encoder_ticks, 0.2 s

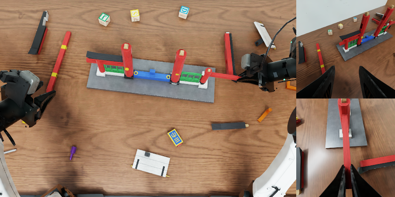R joints -20 125 93 -72 -45 -109, 386 -266 86, 8 71 -70, 99 -12 0, 10. L joints 36 70 52 -45 57 59, 288 293 219, 70 -51 -50, -59 -81 0, 44. Camera 31 37 885, 33 -1 -94, 1 -100 1
1824,3474,3111,1230,1531,805,10,2455,2846,2638,1531,2691,2718,44

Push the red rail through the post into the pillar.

1826,3469,3115,1231,1548,807,8,2455,2846,2638,1531,2691,2718,44
